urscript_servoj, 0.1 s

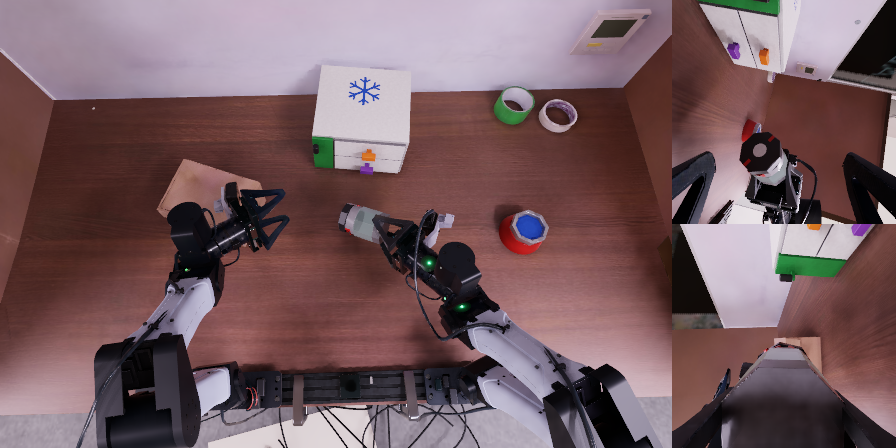R joints 22 69 16 40 -19 83, 297 -59 170, 72 67 -21, -11 -18 -98, 58. L joints 5 81 29 34 61 -84, 339 137 187, 55 -82 -15, 23 -3 97, 82. Camera 29 34 894, 36 -1 -93, -2 -100 0
servoj([0.3923, 1.2004, 0.2803, 0.7007, -0.3327, 1.4440]) # right
rq_move(97) # right
servoj([0.0913, 1.4208, 0.5068, 0.5888, 1.0621, -1.4581]) # left
rq_move(32) # left

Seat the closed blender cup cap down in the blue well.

servoj([0.2445, 1.0750, 0.3740, 0.3769, -0.4919, 1.2786]) # right
rq_move(145) # right
servoj([0.1079, 1.4123, 0.4828, 0.5670, 1.1313, -1.4071]) # left
rq_move(31) # left
